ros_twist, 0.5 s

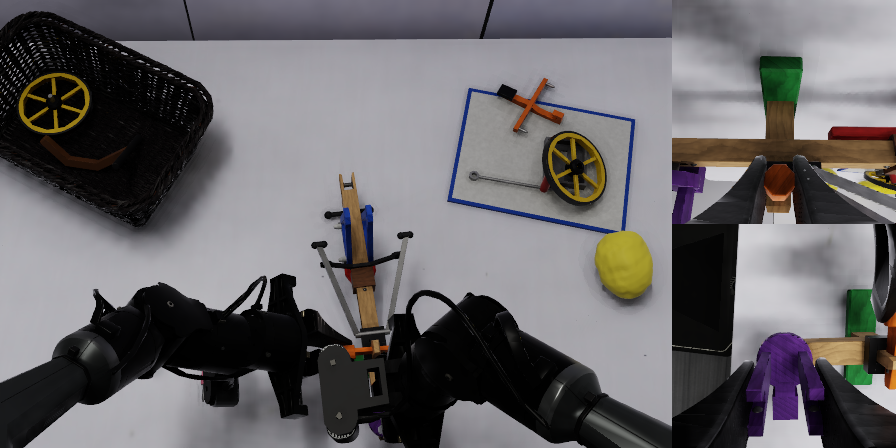R 187 -35 119, -3 24 -97, 99 12 0, 29. L 254 15 76, 7 -71 -71, 99 11 -1, 13. Camera 28 14 931, 40 0 -92, 1 -100 0

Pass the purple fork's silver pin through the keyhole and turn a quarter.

right_twist: {linear: {x: 0.001, y: -0.002, z: -0.010}, angular: {x: 0.00, y: 0.00, z: 0.00}}
right_gripper: {position: 0.000}
left_twist: {linear: {x: 0.000, y: 0.000, z: 0.000}, angular: {x: 0.00, y: 0.00, z: 0.00}}
left_gripper: {position: 0.000}
